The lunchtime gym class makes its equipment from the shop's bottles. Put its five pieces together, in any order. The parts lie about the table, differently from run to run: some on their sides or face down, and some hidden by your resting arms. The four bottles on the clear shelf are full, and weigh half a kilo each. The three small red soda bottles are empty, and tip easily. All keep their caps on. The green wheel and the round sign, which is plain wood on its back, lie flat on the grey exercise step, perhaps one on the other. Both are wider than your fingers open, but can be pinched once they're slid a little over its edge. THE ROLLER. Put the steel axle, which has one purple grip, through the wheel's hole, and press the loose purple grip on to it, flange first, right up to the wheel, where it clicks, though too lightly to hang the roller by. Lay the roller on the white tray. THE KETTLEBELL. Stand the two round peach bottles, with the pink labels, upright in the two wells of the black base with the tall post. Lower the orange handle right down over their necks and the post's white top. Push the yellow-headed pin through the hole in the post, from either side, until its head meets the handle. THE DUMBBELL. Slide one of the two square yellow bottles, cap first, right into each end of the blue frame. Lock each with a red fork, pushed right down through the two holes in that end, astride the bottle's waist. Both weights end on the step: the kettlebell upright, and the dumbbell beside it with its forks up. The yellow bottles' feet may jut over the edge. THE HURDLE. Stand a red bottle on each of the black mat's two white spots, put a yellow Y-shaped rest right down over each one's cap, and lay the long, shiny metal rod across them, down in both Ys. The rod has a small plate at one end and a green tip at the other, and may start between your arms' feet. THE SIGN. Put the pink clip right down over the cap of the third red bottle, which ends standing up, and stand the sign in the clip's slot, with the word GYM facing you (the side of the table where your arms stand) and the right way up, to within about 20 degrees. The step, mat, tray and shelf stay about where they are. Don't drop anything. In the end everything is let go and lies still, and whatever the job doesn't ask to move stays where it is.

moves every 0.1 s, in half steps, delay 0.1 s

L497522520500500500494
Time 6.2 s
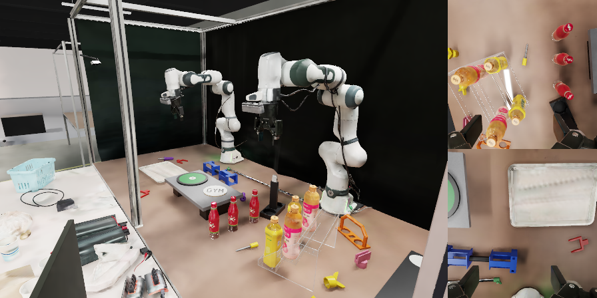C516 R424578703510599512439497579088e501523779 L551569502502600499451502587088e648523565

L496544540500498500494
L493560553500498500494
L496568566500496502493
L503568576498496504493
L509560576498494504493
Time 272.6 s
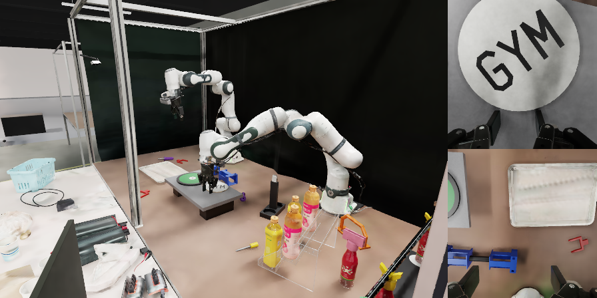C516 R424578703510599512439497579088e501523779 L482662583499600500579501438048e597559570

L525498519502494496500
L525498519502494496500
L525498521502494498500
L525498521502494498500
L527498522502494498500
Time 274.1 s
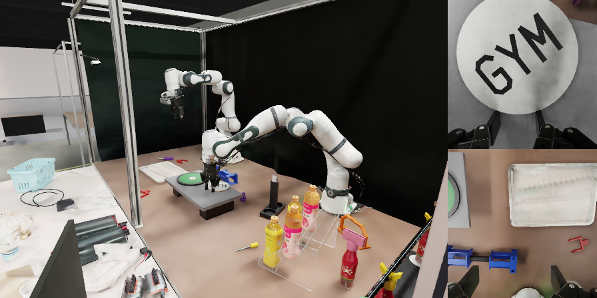C516 R424578703510599512439497579088e501523779 L485662587499600499577501437048e599556571

L527498522502492496500
L527498522502492496500
L527498522502490496500
L528498524504490496500
L528498524502492496500
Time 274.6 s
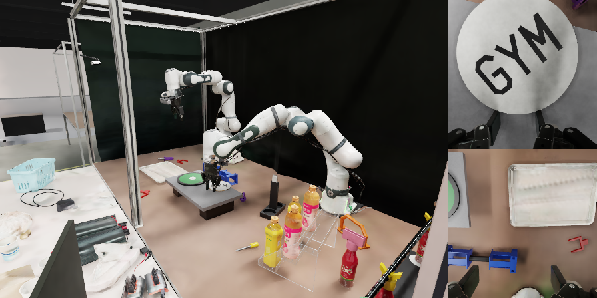C516 R424578703510599512439497579088e501523779 L487662588499600499578500437048e600555572

L528498524502492498500
L525498521502492498500
L523498519502492498500
L521498517502492496500
L521498515502492496500
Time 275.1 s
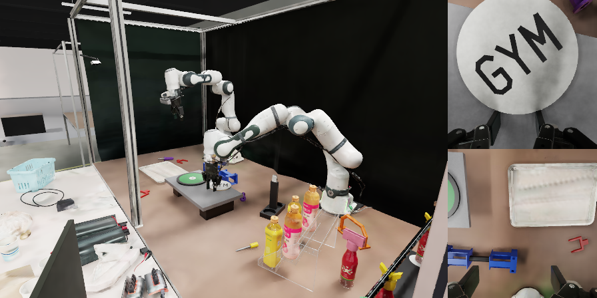C516 R424578703510599512439497579088e501523779 L488662590499600499577501437048e600554572

L519492511502492496500
L517486509502492496500
L517474509502492496500
L514462507502492496500
L514442507502492496500
L514420505502490496500
L512384501502490496500
L508356500504490496500
L508378502504490496500
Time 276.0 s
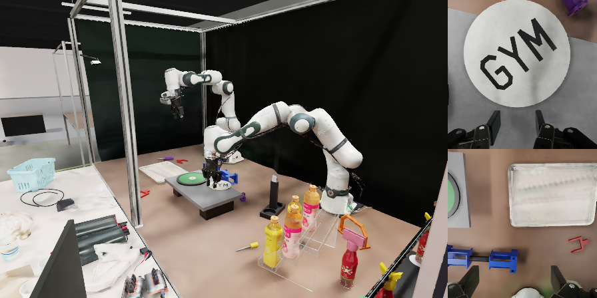C516 R424578703510599512439497579088e501523779 L488654589499600498577500437048e602552572

L508414507506492496500
L511454511508492496500
L511478513510492495500
L511484513510492495500
L511484513510492495500
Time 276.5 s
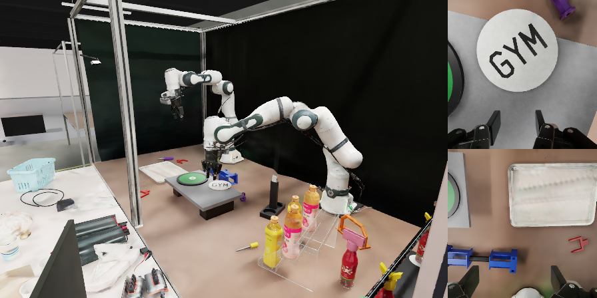C516 R424578703510599512439497579088e501523779 L488643588498600496578499437048e605549573

L511484513510492495500
L511484513510492495500
L511484513510492495500
L508484507508494496500
L506482504504496498500
L502484502
L502486502
